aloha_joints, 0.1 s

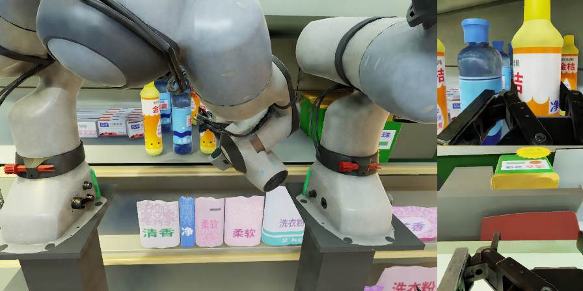R joints -16 -93 -34 -155 -23 95 -27, 141 -517 411, 50 -2 -86, 1 100 -1, 88. L joints 36 -68 -127 -131 37 112 33, 300 -15 140, 87 42 24, 43 -90 0, 46. Camera -533 0 369, 92 -6 -38, -5 -100 2
[0.632, -1.191, -2.219, -2.292, 0.647, 1.957, 0.581, 0.52, -0.271, -1.619, -0.589, -2.710, -0.402, 1.655, -0.478, 1.00]

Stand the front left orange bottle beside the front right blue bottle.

[0.633, -1.190, -2.222, -2.289, 0.643, 1.962, 0.585, 0.77, -0.271, -1.619, -0.589, -2.710, -0.402, 1.655, -0.478, 1.00]
